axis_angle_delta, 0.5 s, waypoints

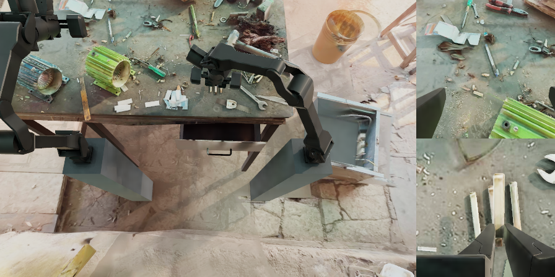R 283 -67 47, 28 -4 -96, -15 -99 -1, 6. L 355 423 283, 77 -2 -64, -1 -100 2, 86. Camera -263 -21 920, 34 -1 -94, 0 -100 1

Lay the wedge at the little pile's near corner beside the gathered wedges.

right position: -0.6 4.1 -2.9; rotation: -0.03 0.01 1.00 6.4; gripper: 0.3
left position: 0.0 0.0 0.0; rotation: -0.50 -0.46 0.73 0.1; gripper: 8.6
